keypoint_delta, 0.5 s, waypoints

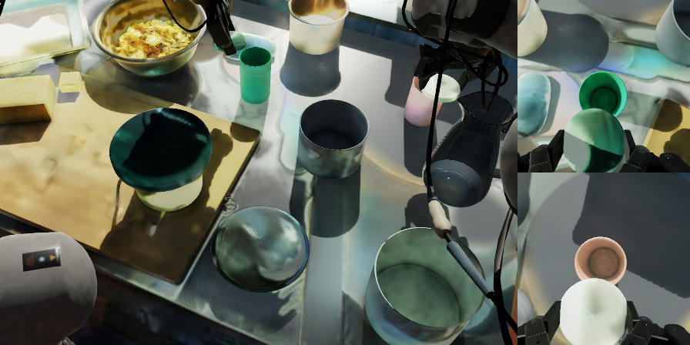R 352 671 715, -3 98 19, 100 3 -1, 71. L -52 668 837, 30 95 -1, 5 -3 -100, 65. Camera 811, 1 80 60, 100 -1 0

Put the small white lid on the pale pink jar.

R501502509547503501468497502 L496493487498502544502499464
